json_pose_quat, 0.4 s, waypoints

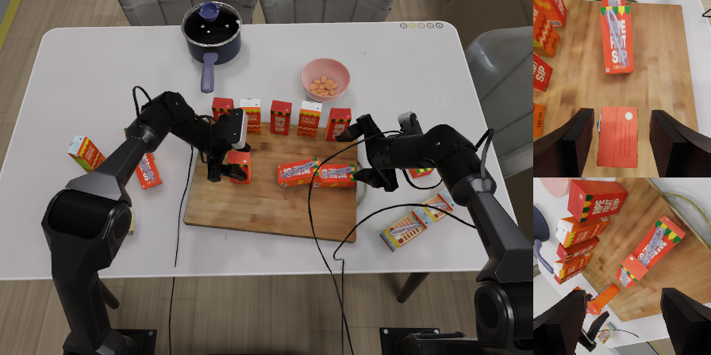R 364 -173 176, 38 48 -79, -69 -42 -59, 72. L 389 55 106, -6 -59 -81, -99 12 -1, 53. Camera -9 -1 863, 43 0 -90, -1 -100 0
{"right": {"position": [0.364, -0.173, 0.176], "rotation": [0.318, -0.840, 0.435, -0.059], "gripper": 0.072}, "left": {"position": [0.389, 0.055, 0.106], "rotation": [0.231, 0.631, -0.710, 0.210], "gripper": 0.053}}

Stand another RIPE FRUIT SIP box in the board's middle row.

{"right": {"position": [0.371, -0.177, 0.181], "rotation": [0.320, -0.837, 0.437, -0.079]}, "left": {"position": [0.395, 0.033, 0.120], "rotation": [0.176, 0.661, -0.695, 0.224], "gripper": 0.056}}
